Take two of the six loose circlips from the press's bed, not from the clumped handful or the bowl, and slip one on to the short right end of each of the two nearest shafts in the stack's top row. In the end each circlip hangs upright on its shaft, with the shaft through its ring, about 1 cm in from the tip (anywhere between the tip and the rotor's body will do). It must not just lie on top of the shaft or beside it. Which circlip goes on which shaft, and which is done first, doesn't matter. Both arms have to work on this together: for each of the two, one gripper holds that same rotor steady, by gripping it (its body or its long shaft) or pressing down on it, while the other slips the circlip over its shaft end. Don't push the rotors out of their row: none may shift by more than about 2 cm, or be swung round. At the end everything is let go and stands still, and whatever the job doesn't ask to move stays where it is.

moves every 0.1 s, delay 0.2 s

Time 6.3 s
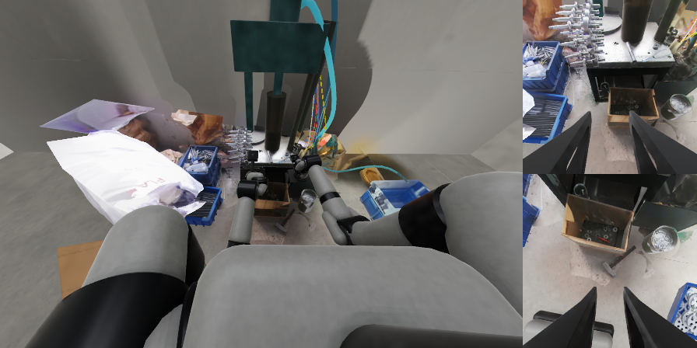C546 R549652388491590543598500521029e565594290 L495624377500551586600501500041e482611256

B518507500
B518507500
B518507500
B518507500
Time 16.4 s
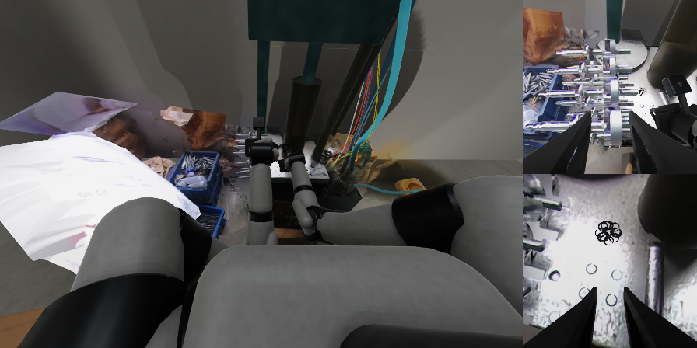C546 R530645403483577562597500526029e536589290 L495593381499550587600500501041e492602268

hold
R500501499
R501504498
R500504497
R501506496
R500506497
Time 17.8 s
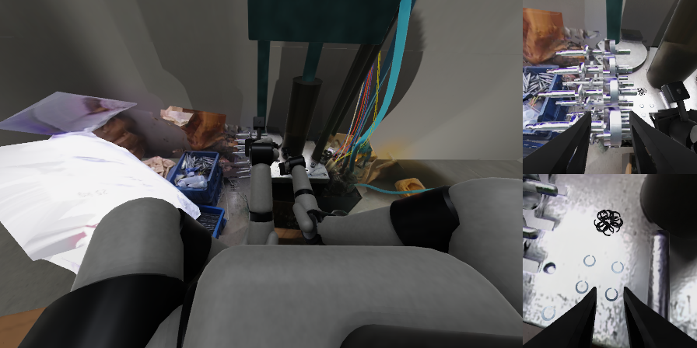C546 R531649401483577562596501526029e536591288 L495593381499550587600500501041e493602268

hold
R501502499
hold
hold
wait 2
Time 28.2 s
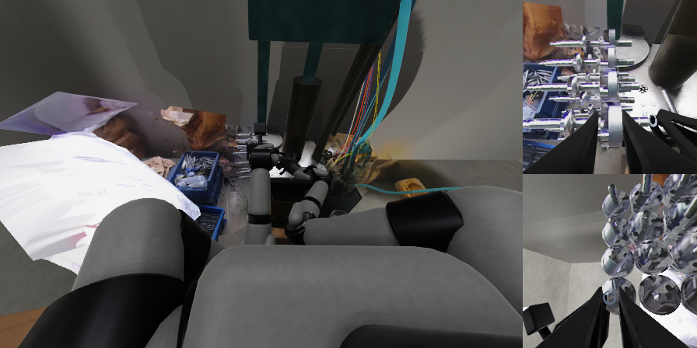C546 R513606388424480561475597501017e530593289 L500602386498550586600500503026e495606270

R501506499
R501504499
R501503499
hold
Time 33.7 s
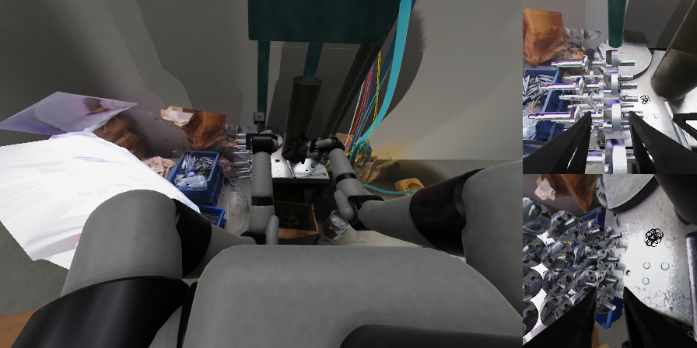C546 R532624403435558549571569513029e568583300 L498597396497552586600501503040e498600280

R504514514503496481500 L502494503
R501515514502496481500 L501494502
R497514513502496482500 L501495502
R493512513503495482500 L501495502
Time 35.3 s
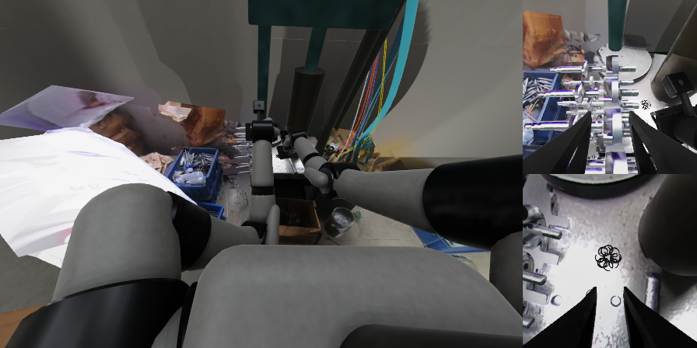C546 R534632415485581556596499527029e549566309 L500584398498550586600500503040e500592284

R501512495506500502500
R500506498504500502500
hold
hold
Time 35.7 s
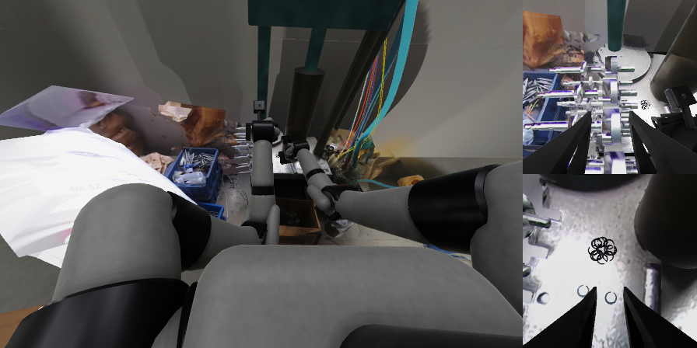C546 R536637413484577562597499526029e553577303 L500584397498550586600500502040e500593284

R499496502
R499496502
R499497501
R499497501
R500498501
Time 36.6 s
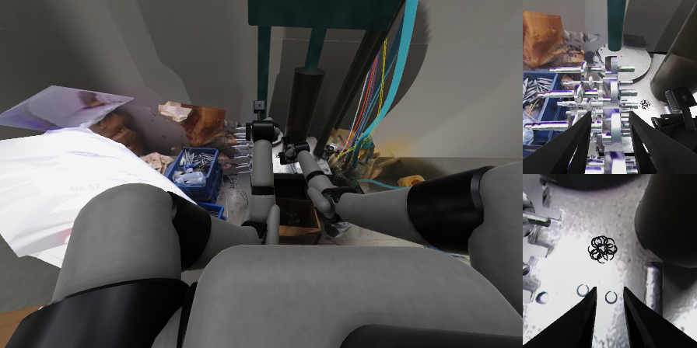C546 R536637413483576563597500526029e553579302 L500584397498550586600500502040e500592284

hold
R500502499
R500504498
R501506496
R501507495
R502509495
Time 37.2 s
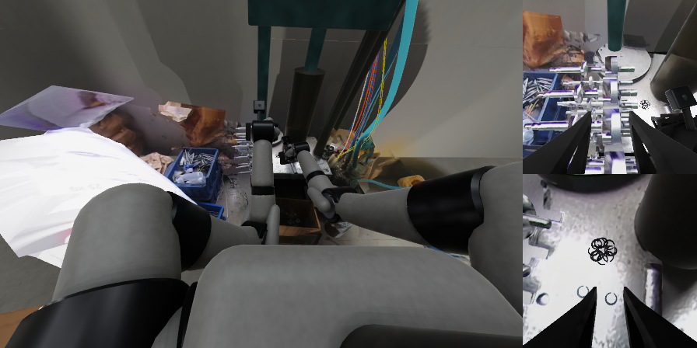C546 R536637413483576563597500526029e553579302 L500584397498550586600500502040e500592284

R502506497
R501504498
R501504498
R501505498
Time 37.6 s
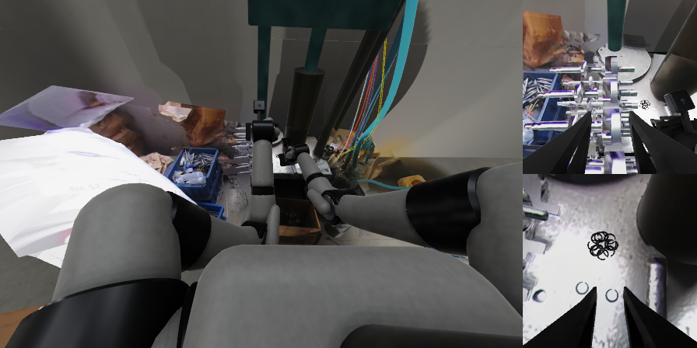C546 R536639412483576563596500526029e553580301 L500584397498550586600500502040e500592284

R501505498
R501505498
R501502499
R501503498
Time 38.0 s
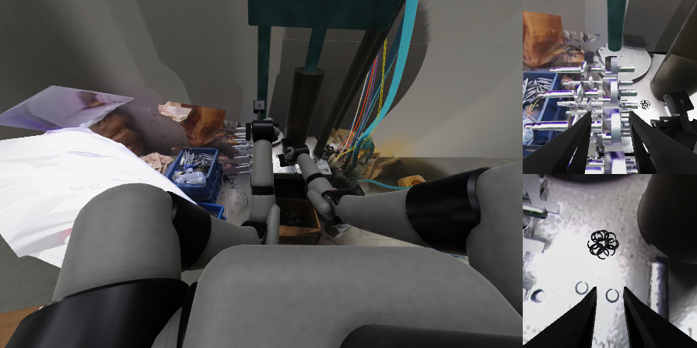C546 R536640412483576563596500526029e553580301 L500584397498550586600500502040e500592284

R502503498
R502503498
R501502498
R501502498
R500502499
R500501499
R501501498499500500495
R501502498499500500495
R500501499500500500494
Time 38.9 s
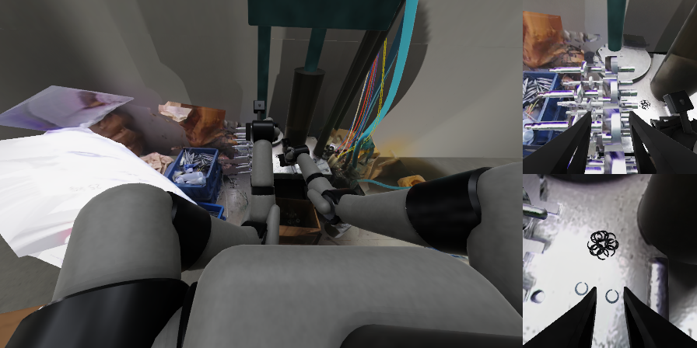C546 R536640412483576563596500526028e553580301 L500584397498550586600500502040e500592284

R501501499500500499494
R501501499500500499494
R502501499499500500494
R502501499500500500494
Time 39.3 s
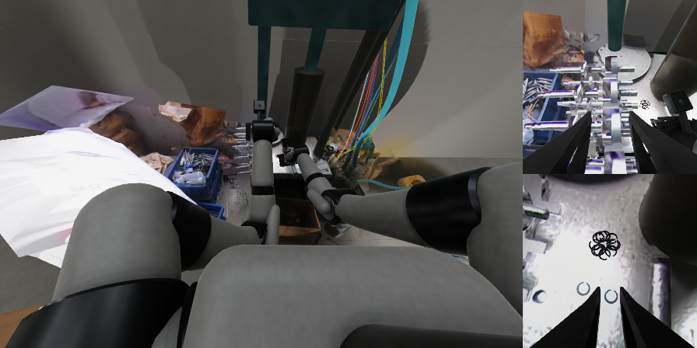C546 R535640412483576563596500527020e553580301 L500584397498550586600500502040e500592284

R502501499500500500494
R502500500500500500495
R502501499499500499495
R502501499499500499507
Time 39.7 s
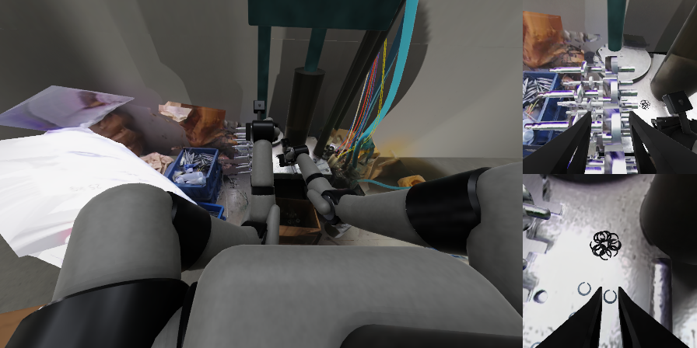C546 R535640412482576563596500527017e553580301 L500584397498550586600500502040e500592284

R502501499
R502501499
R502501499
R502501499
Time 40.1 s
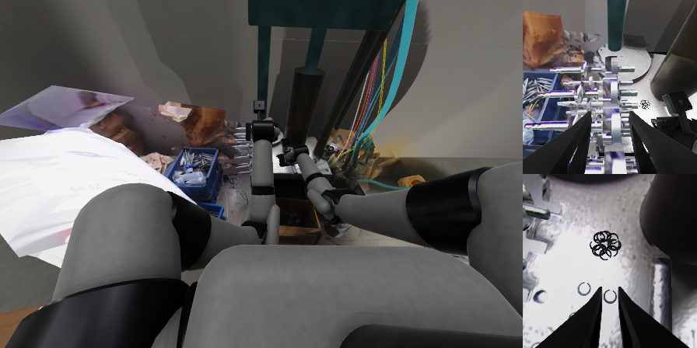C546 R535640412482576563596500527017e553579301 L500584397498550586600500502040e500592284

R502501499
R502501499
R502501499
R502500500
R502499500
R502497500
R502494501
R501490502
R501486504
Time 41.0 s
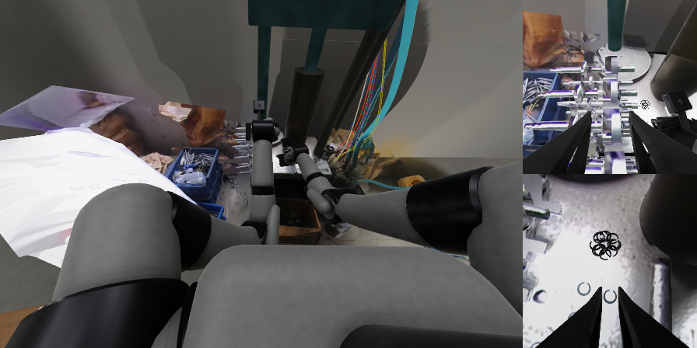C546 R535640412483576562596500527017e553579302 L500584397498550586600500502040e500592284

R501480504500501508500
R501475504500502516500
R501473504499502520500
R501476501498501520500
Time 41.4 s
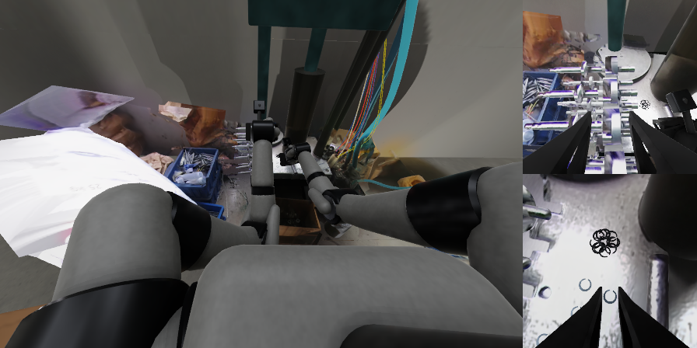C546 R536637411479577561597507525017e554580301 L500584397498550586600500502040e500592284

R499477500498501520500
R499474501499501519500
R497475499499501519500
R497476498499501520500
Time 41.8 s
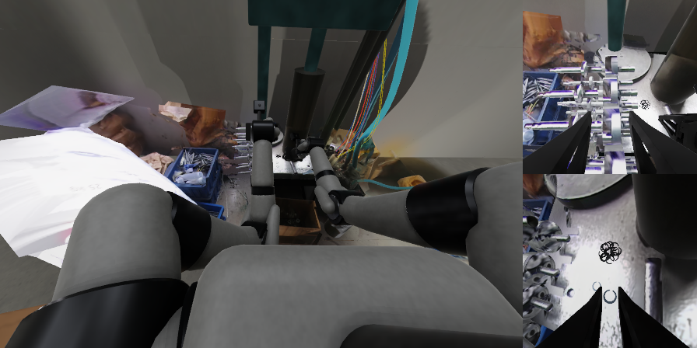C546 R537630411460571559592534521017e557580301 L500584397498550586600500502040e500592284

R496477497499501520500
R496477496498501520500
R494476496498501520500
R493475496499501520500
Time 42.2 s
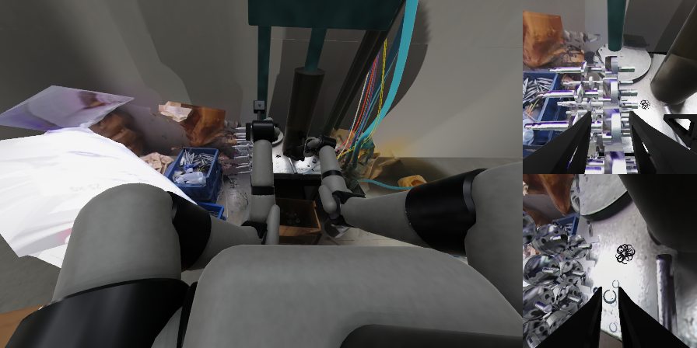C546 R537623409444560557580558517017e558581300 L500584397498550586600500502040e500592284

R489475496500501521500
R489476495499501521500
R489478494499501520500
R487476494499501520500
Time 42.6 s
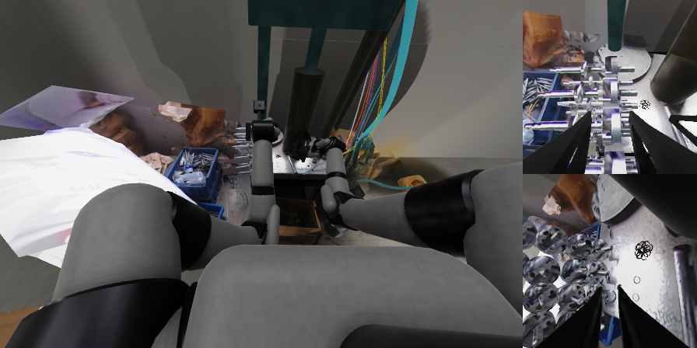C546 R536617406432545557561578512017e557582300 L500584397498550586600500502040e500592284

R485477494499501521500
R485478495500501521500
R485479495500501521500
R485479495499502521500
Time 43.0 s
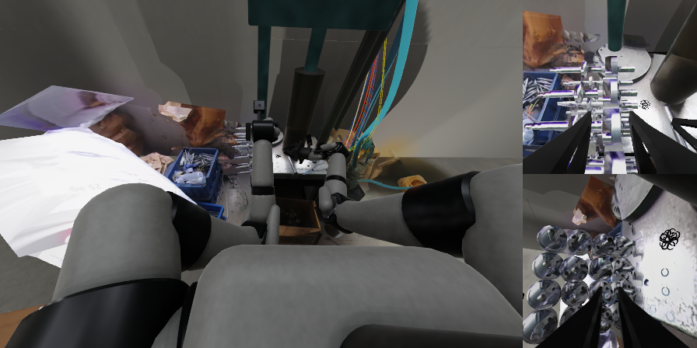C546 R532612403423528558538592507017e554583299 L500584397498550586600500502040e500592284

R483480496499502521500
R481481497499501520500
R481481498499501520500 L500503500497501500500
R481482498499501521500 L500508500494501500500
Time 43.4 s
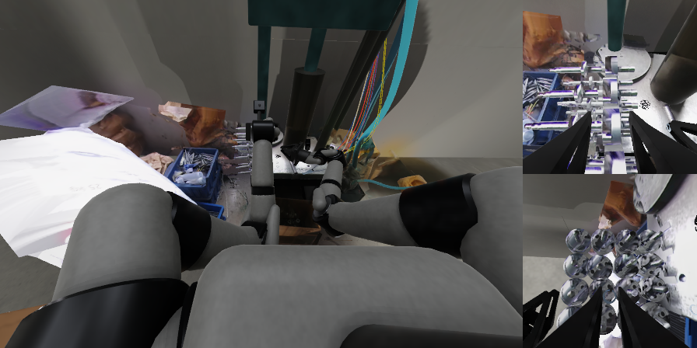C546 R528607401420508560512599503017e549584298 L500584397498550586600500502040e500592284

R486486499500500513500 L500505501496501500500
R488488500500500511500 L501506501496500499500
R490486501500501513500 L501506501495500499500
R488486501500501513500e496500499 L501507501495501500500
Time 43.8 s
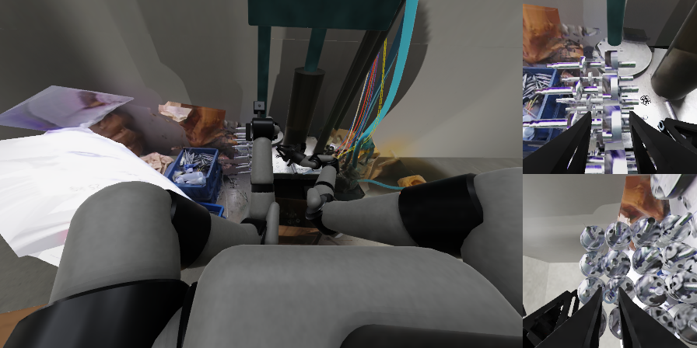C546 R523605400421493561491600500017e544583298 L500586397498555584600500502040e500591286

R490486501501500509500e499501498 L501503501
R493491501 L500505501497500500500
R497493501 L500508500495500500500
R496490502 L500508501494500500500
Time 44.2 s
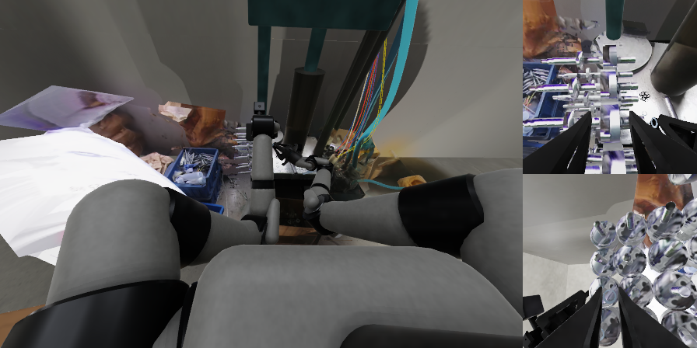C546 R518601399423483561477597499017e543583298 L500588398499559581600500501040e500590288

R495486503 L501502501497501500495
R495487502 L501500501500501500495
R497490502 L500500500500500500494
R499493501e502502498 L500501500500500500494
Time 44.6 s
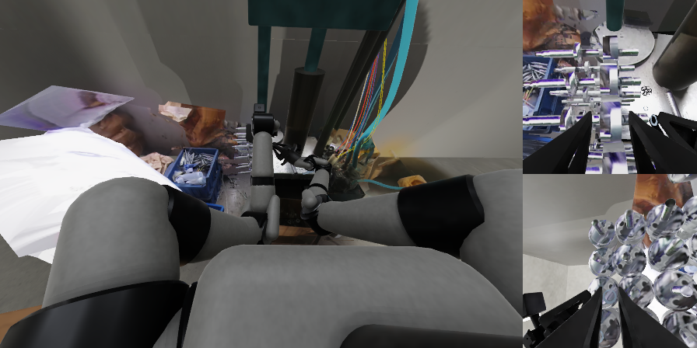C546 R517601399423483562477597498017e541583297 L500590398499563577600500501038e500588289

R500494501e503503498 L500501500500500500494
R501496502 L499501500500500500494
R503496502 L499500500500500500494
R502494502 L500500500500500500494
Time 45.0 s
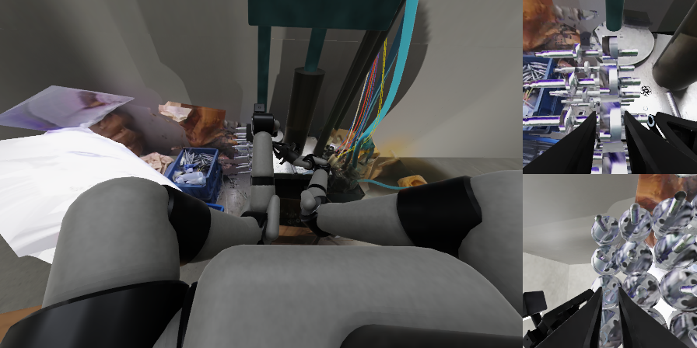C546 R516600399423482561476597499017e541584297 L500590398499563577600500501029e500588289

R501494502 L501500500500500500494
R500495501 L500500500500500500495
R500496501 L500500500500500500495
R500497501 L500499500500500500507
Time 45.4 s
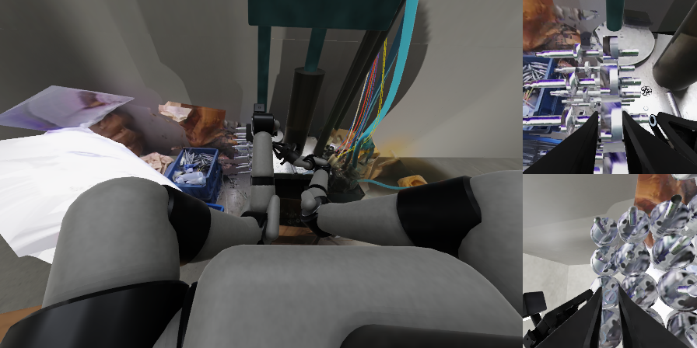C546 R516600399423482562476597499017e541584297 L500590398499563577600500501026e500588289

R501497501
R501498501
hold
hold
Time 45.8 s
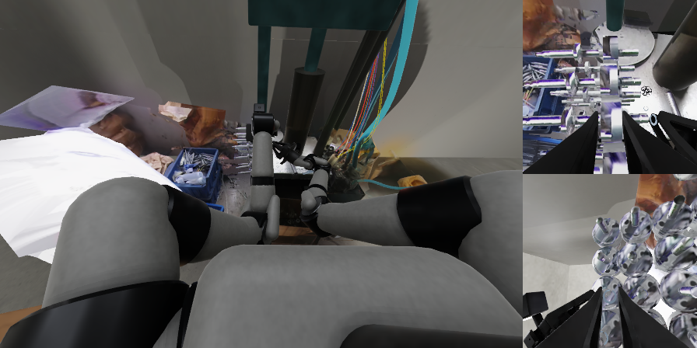C546 R516599399423482562476597499017e541584297 L500590398499563577600500501026e500588289

hold
R496495500
R492491499
R492492499
R494496498
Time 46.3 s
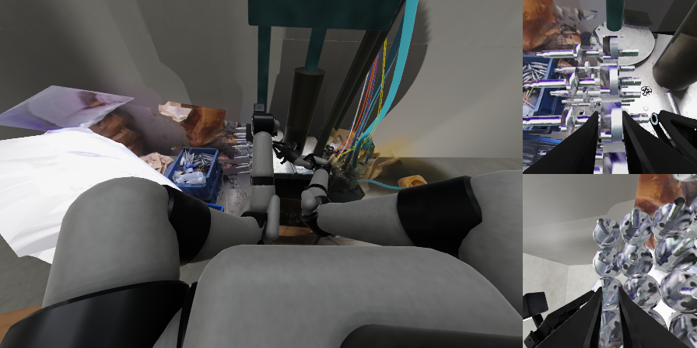C546 R516598400424482562477597499017e541584297 L500590398499563577600500501026e500588289

R498502498
R499503498
R499502498
R498502498
R499502499
hold
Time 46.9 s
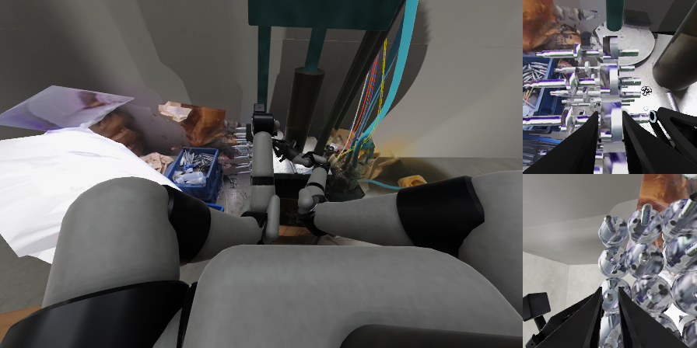C546 R515596400424481562476597500017e539583297 L500590398499563577600500501026e500588289

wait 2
R497498499
R495497498
R494497498
R495498499
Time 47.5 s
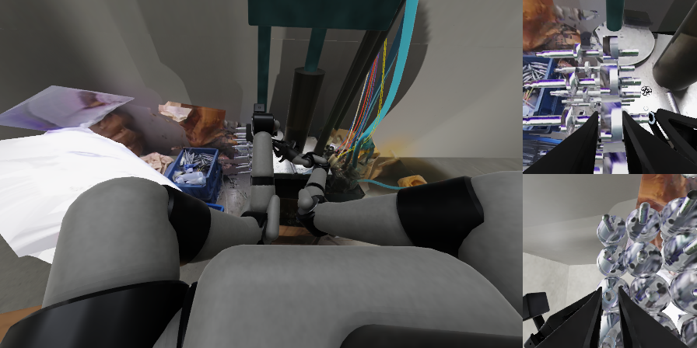C546 R514596400424481562476597500017e538583297 L500590398499563577600500501026e500588289

R497499500e503506496
R497498500e505507495
R499499500
R501499500
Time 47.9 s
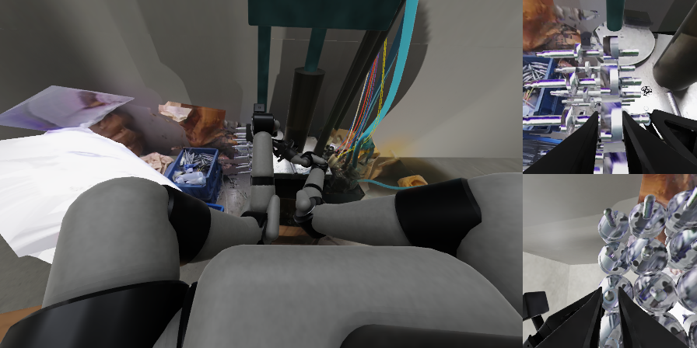C546 R512595399423482561476597500017e537584296 L500590398499563577600500501026e500588289

R500498500
R500497501
R500496501e505506496
R499495501e507507495
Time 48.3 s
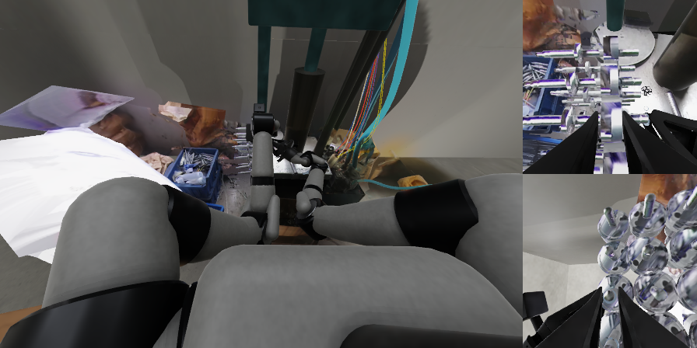C546 R512595399423482562477597499017e538585295 L500590398499563577600500501026e500588289

R498497500
R498498500
R494498500
R493498500
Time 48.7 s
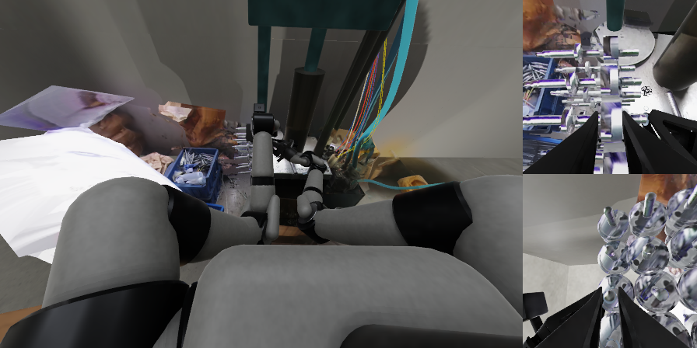C546 R512595399423482562477597499017e539587294 L500590398499563577600500501026e500588289

R494499500e506507495
R497498500e507506495
hold
hold
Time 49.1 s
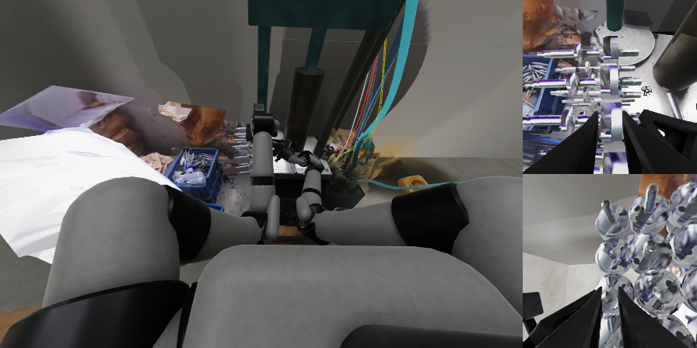C546 R509595399423482562477597499017e539588293 L500590398499563577600500501026e500588289

hold
hold
hold
hold
hold
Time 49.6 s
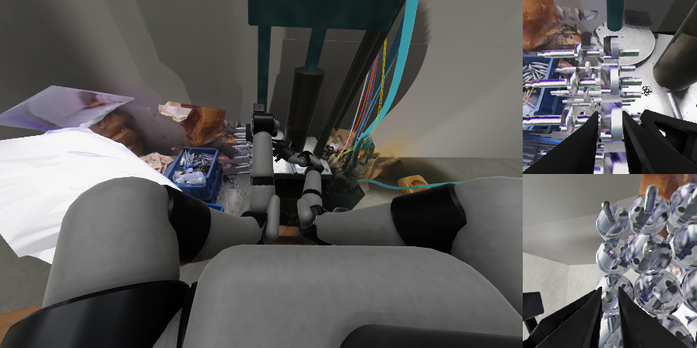C546 R509595399424482562476597499017e540589293 L500590398499563577600500502026e500588289

R500499501500500500514
R500499501500500500513
R500499500500500500509
hold
hold
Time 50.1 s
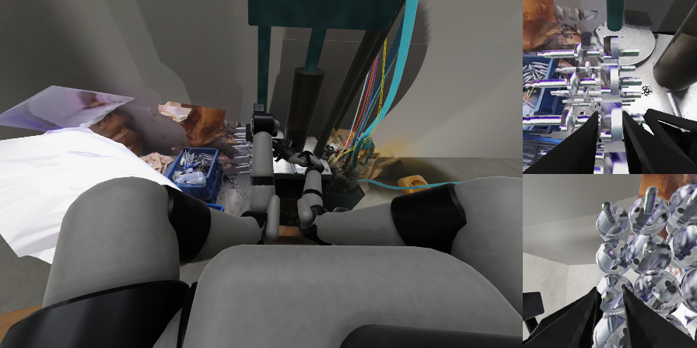C546 R510595399424482562477597499029e540589293 L500590398499563577600500502026e500588289

hold
R508500500 L500500500500500500516
R517501500 L500500500500500500516
R524503499 L500487497503500500511
R524502498 L500475493506500500500
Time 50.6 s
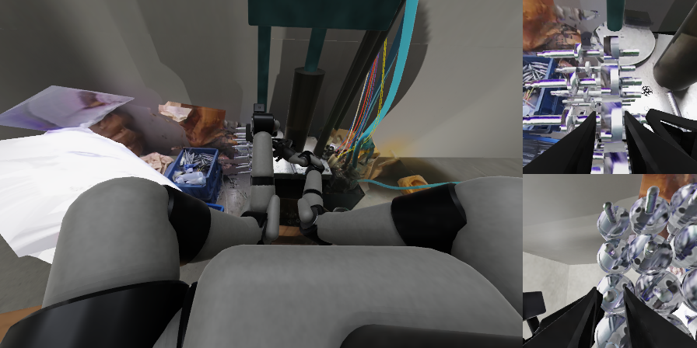C546 R511595399424482562476597499029e541589293 L500590398499563577600500502035e500589289

R521501496 L501472488508500500500
R517500496e514504497 L499483485505500500500
R513501497e514505496 L496494484502499501500
R508505498 L496498490
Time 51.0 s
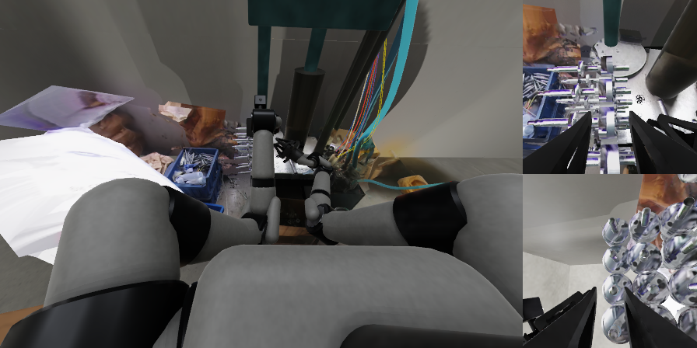C546 R520595398424481562475597500029e545589294 L502580395501556583600499500040e500590288

R507505498 L498498491502499501500
R507502498 L497499490
R508502497 L497499490502499501500
R507502497 L496499491
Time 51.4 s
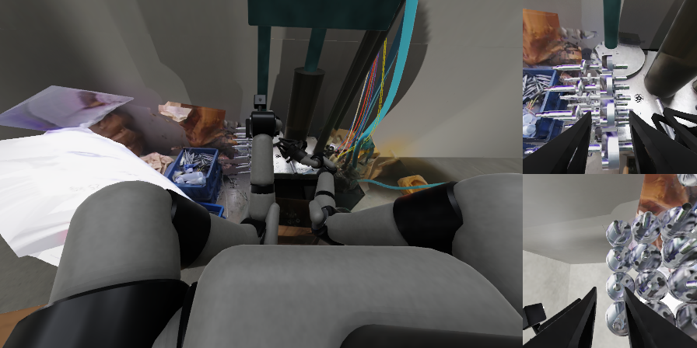C546 R523595397424481562476597500029e549590293 L501578391501553585600499500040e499592285

R506502497e509505495 L497499492501499501500
R506502497e510505494 L497499492501499501500
R507505497 L497499491501499501500
R506503498 L497501493
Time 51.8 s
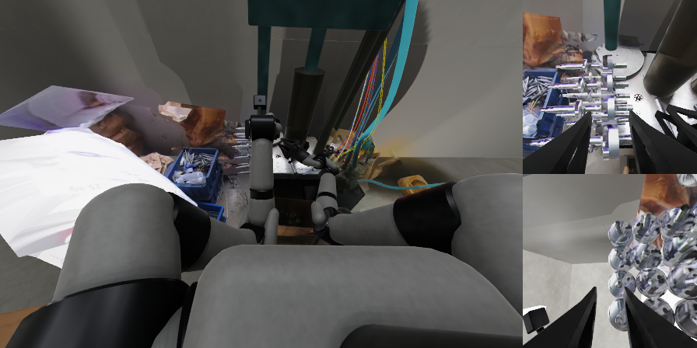C546 R525595396423480561475597500029e550591292 L501577388501551586600499500040e498594283

R504501499 L497502496
R502500500 L498502498
R502500500 L498501499
R502501500 L498501499
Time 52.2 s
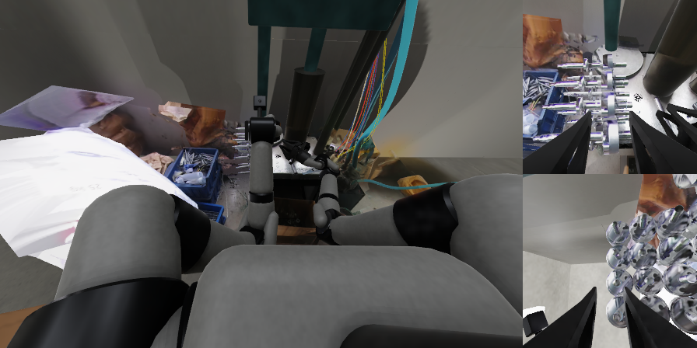C546 R526596396423481561476597499029e552591291 L501576387501550587600499500040e498595281

R502500500 L498501499
L499501499
hold
hold
hold
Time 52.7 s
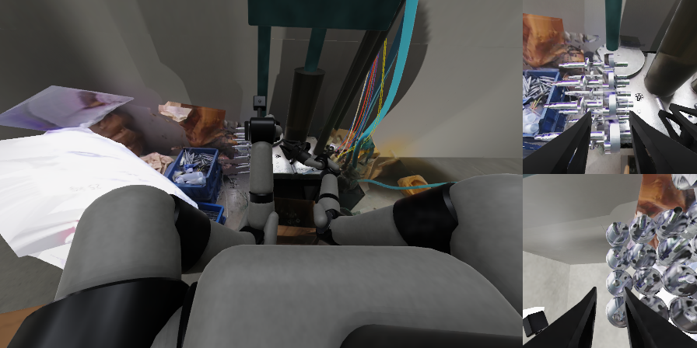C546 R527596396423482562476597500029e552591291 L501577387500550587600499501040e498595281

hold
hold
hold
hold
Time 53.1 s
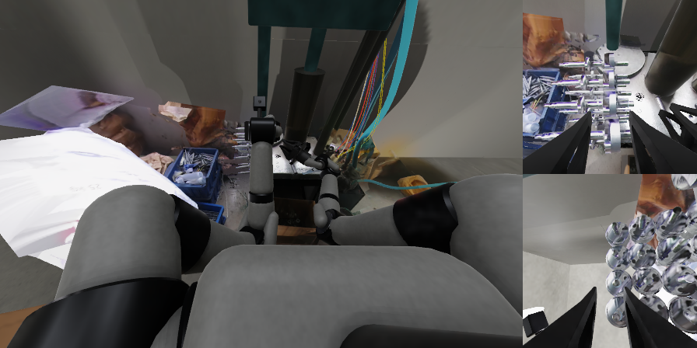C546 R527596396423482562476597499029e552592291 L500577386499550586600500501040e498595281

hold
hold
hold
hold
